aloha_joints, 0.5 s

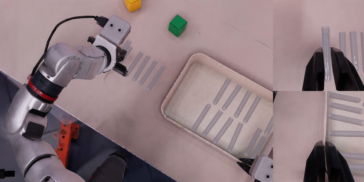R joints -25 -64 24 -2 25 0 70, 246 -128 43, 5 76 -65, 99 4 13, 4. L joints -33 57 -3 1 -84 73 24, 339 234 40, 56 -12 -82, -7 -99 10, 11. Camera 70 41 922, 22 13 -97, 49 -87 0
[-0.576, 1.003, -0.053, 0.025, -1.462, 1.267, 0.414, 0.13, -0.433, -1.122, 0.427, -0.038, 0.436, 0.001, 1.220, 0.05]

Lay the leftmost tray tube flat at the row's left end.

[-0.550, 1.082, -0.092, 0.052, -1.417, 1.207, 0.296, 0.00, -0.433, -1.122, 0.427, -0.038, 0.436, 0.001, 1.220, 0.00]
